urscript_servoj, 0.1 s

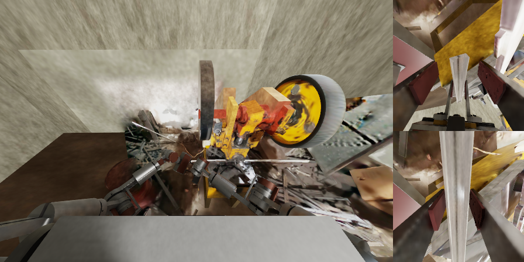R joints 135 -106 -144 -44 0 76 -10, 496 -44 8, 43 -17 -89, 78 -42 46, 30. L joints -111 -98 131 -64 -31 59 -89, 532 44 27, 12 -54 -83, 80 -44 40, 55. Torso joints 168. Base. Camera 58 0 886, 74 0 -68, 0 -100 0
servoj([2.3548, -1.8546, -2.5061, -0.7738, 0.0042, 1.3351, -0.1830]) # right
rq_move(164) # right
servoj([-1.9325, -1.7084, 2.2841, -1.1217, -0.5354, 1.0360, -1.5549]) # left
rq_move(87) # left
set_torso([0.168])
set_base([0.000, 0.000, 0.0000])

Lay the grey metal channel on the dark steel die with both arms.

servoj([2.3584, -1.8536, -2.5053, -0.7751, 0.0035, 1.3352, -0.1833]) # right
rq_move(208) # right
servoj([-1.9435, -1.7107, 2.3118, -1.0968, -0.5548, 1.0075, -1.5612]) # left
rq_move(88) # left
set_base([0.000, 0.000, -0.0004])
